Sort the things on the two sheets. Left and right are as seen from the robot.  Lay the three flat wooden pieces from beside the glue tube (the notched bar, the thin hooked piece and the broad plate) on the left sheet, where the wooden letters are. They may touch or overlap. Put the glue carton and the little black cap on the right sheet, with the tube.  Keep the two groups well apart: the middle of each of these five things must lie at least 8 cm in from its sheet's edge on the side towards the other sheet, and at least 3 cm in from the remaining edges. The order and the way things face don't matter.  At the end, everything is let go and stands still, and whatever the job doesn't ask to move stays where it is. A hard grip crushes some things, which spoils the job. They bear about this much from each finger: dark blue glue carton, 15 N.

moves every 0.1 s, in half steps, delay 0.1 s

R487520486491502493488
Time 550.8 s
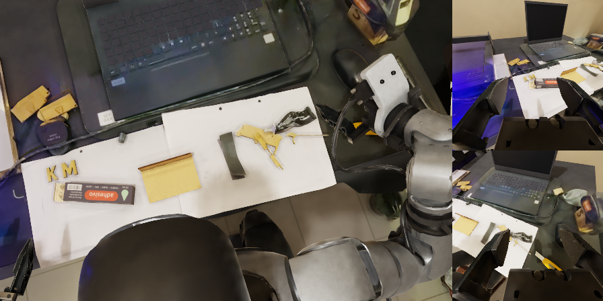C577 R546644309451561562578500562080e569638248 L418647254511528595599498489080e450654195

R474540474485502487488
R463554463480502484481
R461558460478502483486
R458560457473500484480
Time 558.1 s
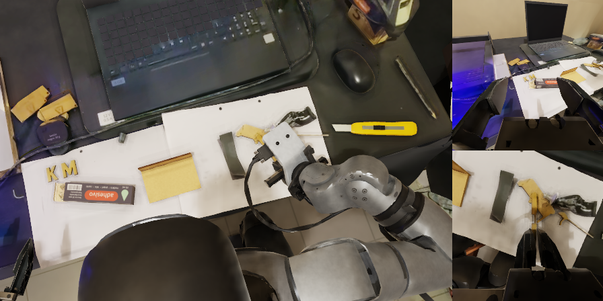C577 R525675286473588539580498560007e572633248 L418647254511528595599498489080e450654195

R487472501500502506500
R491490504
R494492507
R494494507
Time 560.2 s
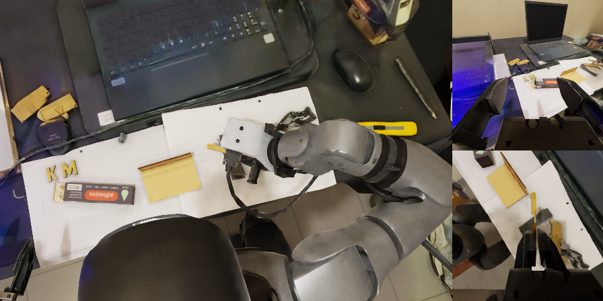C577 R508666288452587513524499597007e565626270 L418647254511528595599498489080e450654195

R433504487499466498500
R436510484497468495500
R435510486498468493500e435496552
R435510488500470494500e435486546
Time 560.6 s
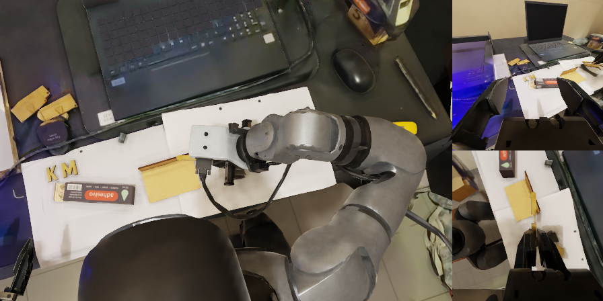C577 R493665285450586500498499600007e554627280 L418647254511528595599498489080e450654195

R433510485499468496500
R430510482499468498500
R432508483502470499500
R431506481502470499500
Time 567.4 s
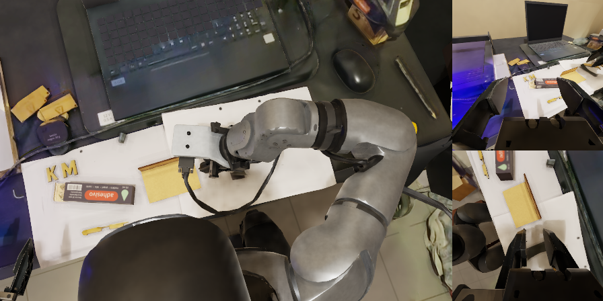C577 R492667287453588502506501600027e553621283 L418647254511528595599498489080e450654195

R558494552503522503505
R558492554503522503505
R535492539503516503500
R533496538506514502500
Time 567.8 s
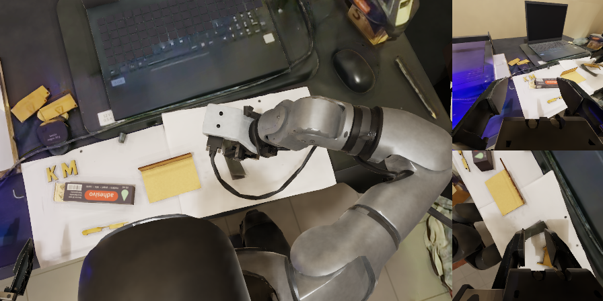C577 R503667294453588507519502598031e561617277 L418647254511528595599498489080e450654195

R533500536504512501500
R541504540504514501500
R526498532504510501500
R520504526504506501500
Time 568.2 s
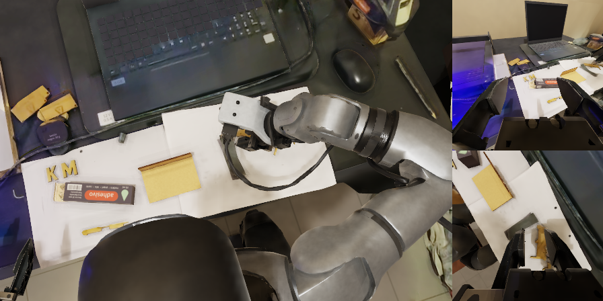C577 R508668298453588510525502597031e565616274 L418647254511528595599498489080e450654195

R516508523504506499500
R521512522504506499500
R520514518
R518512518
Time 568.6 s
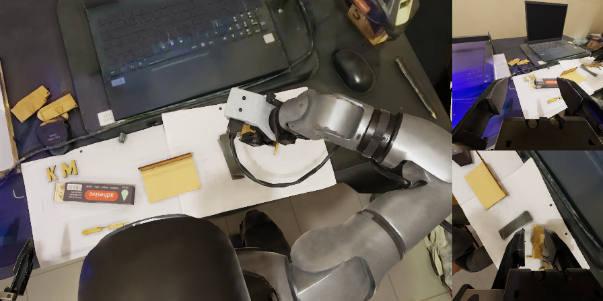C577 R510670300452587512526501596031e565616273 L418647254511528595599498489080e450654195

R518510518
R518510516
R517510515
R515506514
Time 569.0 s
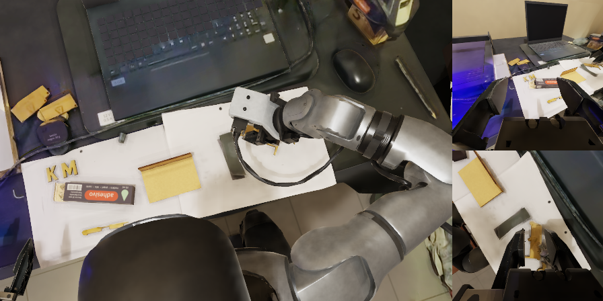C577 R512672301452587512526501596031e566616272 L418647254511528595599498489080e450654195

R511502511
R508500508
R508500508
R508500508
R508500508
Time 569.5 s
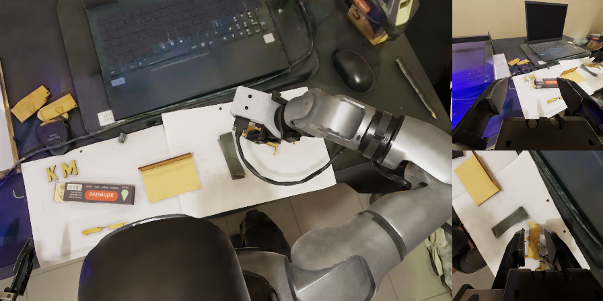C577 R512672302452587513527501596031e566617272 L418647254511528595599498489080e450654195

R507500506
R505498504
R503498503
hold
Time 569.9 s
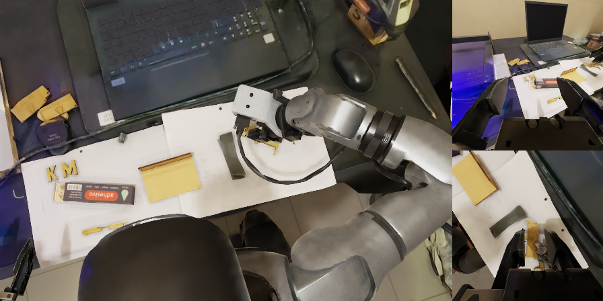C577 R513672303453587513528500596031e566617272 L418647254511528595599498489080e450654195

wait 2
R500522500500506500500
R500542500500510500500
R500550500500508500500
R500546500
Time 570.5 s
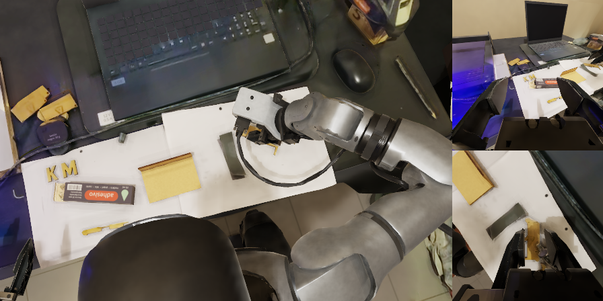C577 R513677302454587514531501595031e566619272 L418647254511528595599498489080e450654195

R499528502
R500514500
R499506498500500500494
R497504497500500500494
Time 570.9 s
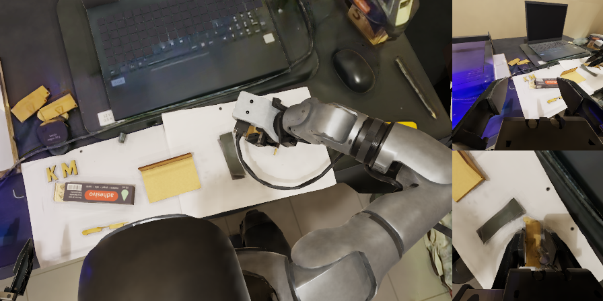C577 R514681303454587515532500595030e565622272 L418647254511528595599498489080e450654195

R497504495500500500488
R497504495500498500488
R497504495498498501490
R497504495498498501494
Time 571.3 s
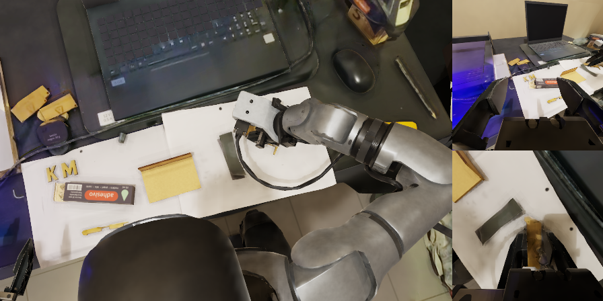C577 R513681303454587516532499595024e565622272 L418647254511528595599498489080e450654195

R499504496498500499494
R500502492500500500494
R502502486498500499504
R503500480
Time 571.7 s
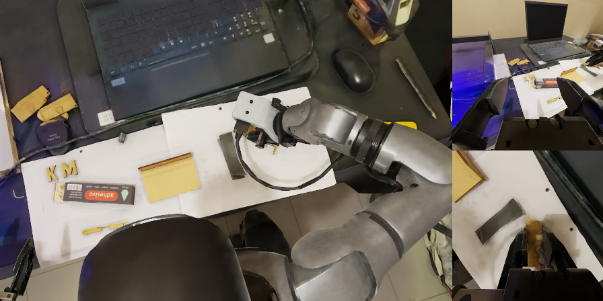C577 R513681303454587517532499595024e565622272 L418647254511528595599498489080e450654195

R506500479
R508498479
R507496483
R503484488
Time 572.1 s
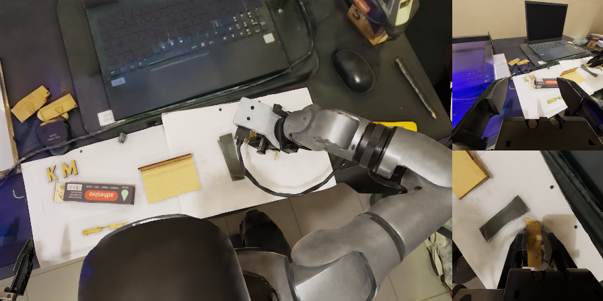C577 R514681300454587516532500595024e567620271 L418647254511528595599498489080e450654195

R498470493
R492446498
R487428503
R491448502
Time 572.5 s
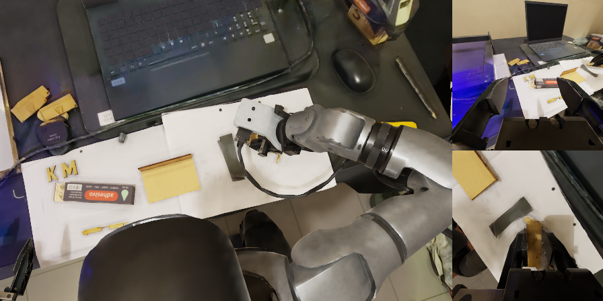C577 R514676299455588515532500595024e567618270 L418647254511528595599498489080e450654195

R494474498
R498490501
R498492506
R500492506
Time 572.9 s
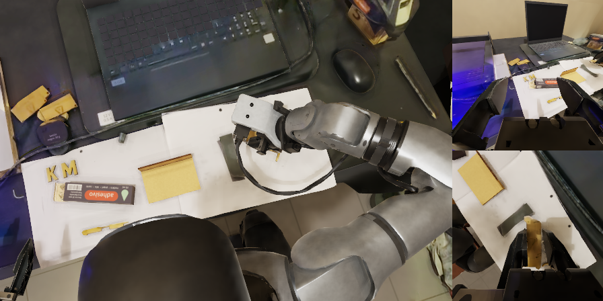C577 R513672298454588514532501595024e567615271 L418647254511528595599498489080e450654195

R500492506
R498494506
R497496503
hold
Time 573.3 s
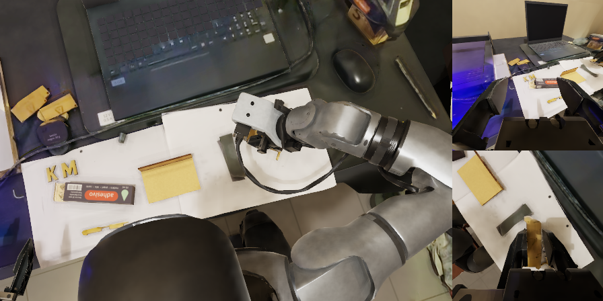C577 R513671298454588515532500595024e567615271 L418647254511528595599498489080e450654195

hold
hold
R473492494500496500500
R444482491502494501500
R428480484500492500500
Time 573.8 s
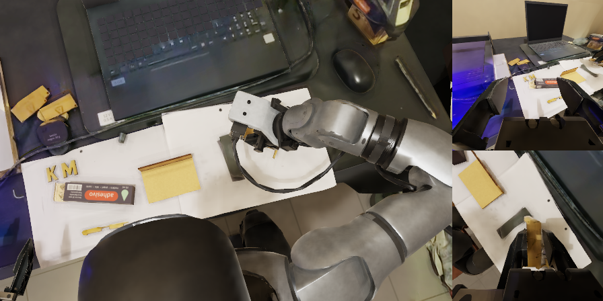C577 R510669299453587516531499595024e566616272 L418647254511528595599498489080e450654195

R431486481497492497500
R431492481497484497500
R433500481495476495500
R433506481498470493500
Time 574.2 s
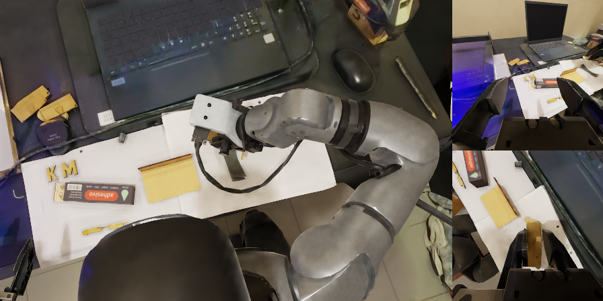C577 R495665296450586512522499598024e556620281 L418647254511528595599498489080e450654195

R432508485500470494500
R432510489500468494500
R432510491499468496500
R431510493501470496500
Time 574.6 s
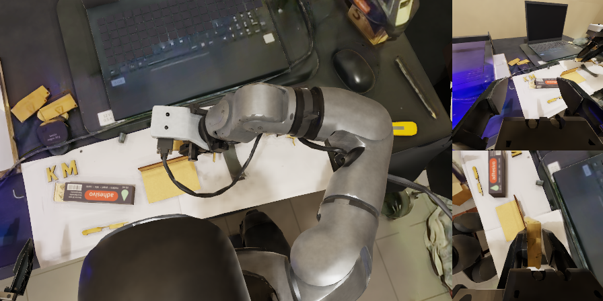C577 R481665293450587500501501600024e543622288 L418647254511528595599498489080e450654195

R427510492503472497500
R425508493503488497500
R425508493503504497500
R426508496503514497500
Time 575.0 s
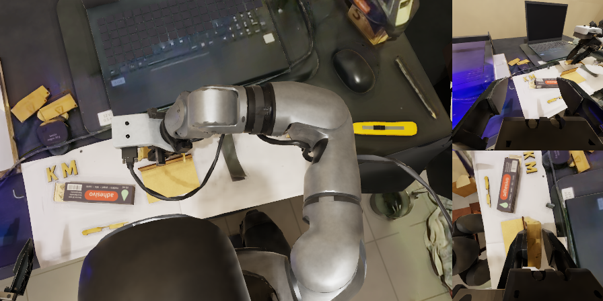C577 R467666290451587493487501599024e529621290 L418647254511528595599498489080e450654195

R424504495501516498500
R422502497502516501500
R422502497502516499500
R426512496502516499500
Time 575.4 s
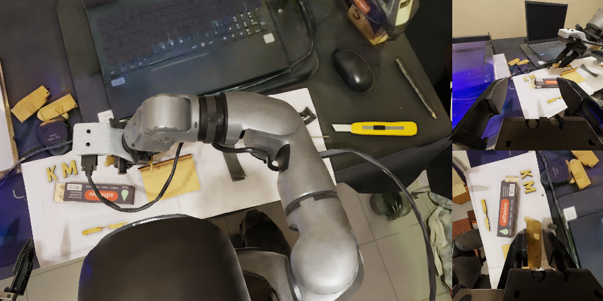C577 R452668288451587497495500600024e514624287 L418647254511528595599498489080e450654195

R434520498502516499500
R457518507504512501500
R473524509504506499500
R482530505
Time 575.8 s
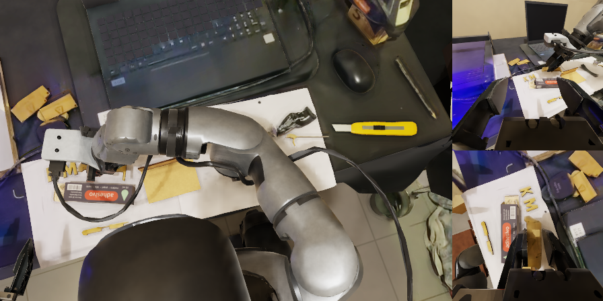C577 R442671287451587501504502600024e503624282 L418647254511528595599498489080e450654195

R485534502
R488528499
R493522504
R496520501
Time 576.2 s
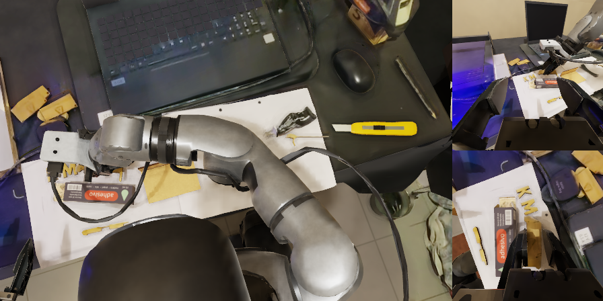C577 R439675286451587501504501600024e501625280 L418647254511528595599498489080e450654195

R498520499
R499520498
R499520498
R499518498
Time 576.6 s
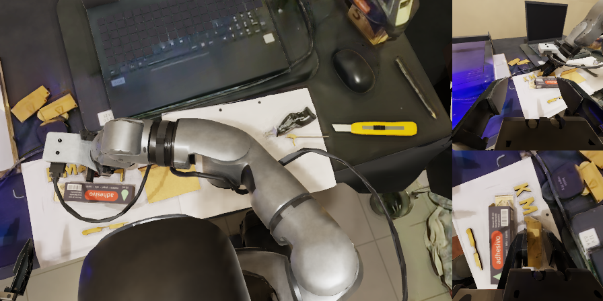C577 R439679286451587501505501600024e501627279 L418647254511528595599498489080e450654195

R501514498
R499508496
R499504496
R499502496504496499514
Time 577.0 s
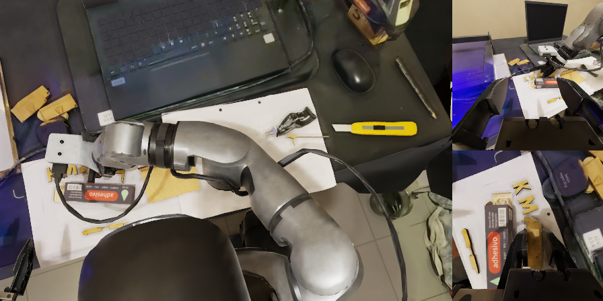C577 R439680287451587501505501600024e500627279 L418647254511528595599498489080e450654195

R499502496504496499511
R499502496504496499506
hold
hold
